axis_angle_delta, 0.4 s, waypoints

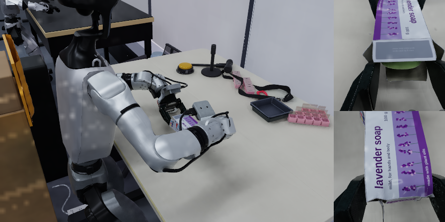R 249 -149 64, 5 76 -64, 100 -9 -2, 58. L 249 -58 60, -5 -91 -40, -100 4 1, 52. Camera -193 -736 612, 43 73 -53, 86 -50 0

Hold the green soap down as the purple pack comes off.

right position: 0.0 -0.1 0.0; rotation: -0.06 -0.82 -0.57 0.5; gripper: 1.8
left position: 0.0 -0.6 -0.1; rotation: 0.24 0.66 0.71 0.7; gripper: 5.7
